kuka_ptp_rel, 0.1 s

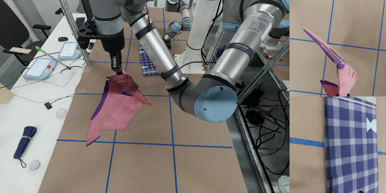R joints 4 -65 109 -83 61 -12, 315 -86 61, 54 7 -84, 84 10 54, 44. L joints -110 -125 -109 -18 -133 20, 497 700 587, 0 0 -100, 10 -99 0, 12. Camera 379 1116 1001, 3 -58 -81, -100 -3 -1

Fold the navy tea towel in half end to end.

R: PTP_REL {A1 2.88, A2 -1.30, A3 1.68, A4 -0.73, A5 5.05, A6 6.73}
R: GRIP(43.6)
L: GRIP(0.0)
